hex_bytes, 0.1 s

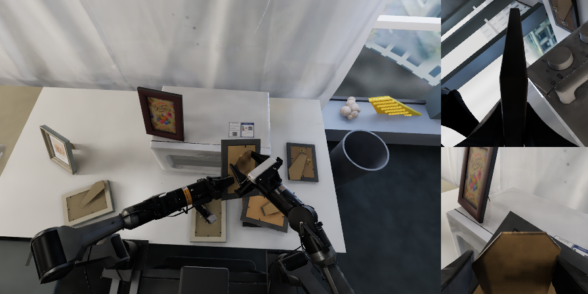R 78 626 255, -60 26 76, 79 2 61, 67. L 37 705 220, 89 18 41, -38 79 48, 13. Camera 992, 2 90 43, 100 -2 0

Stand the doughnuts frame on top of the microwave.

7F17F97FA8057EF8171DD80E7E67F9815804804FFF
